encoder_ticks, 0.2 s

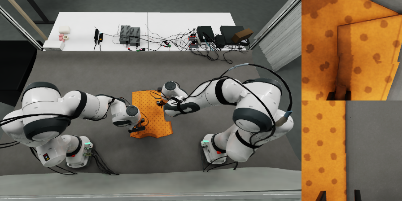R joints 54 14 -3 -139 1 153 49, 307 -141 70, 0 0 -100, 4 -100 0, 34. L joints -57 19 -10 -143 11 161 92, 167 89 22, 0 1 -100, -19 98 1, 15. Camera -63 -5 1060, 39 -2 -92, -2 -100 2
2658,2205,2010,464,2057,3785,2604,34,1402,2260,1931,424,2176,3882,3092,15

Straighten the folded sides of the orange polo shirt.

2658,2205,2010,464,2057,3785,2604,34,1403,2264,1932,422,2177,3892,3093,0
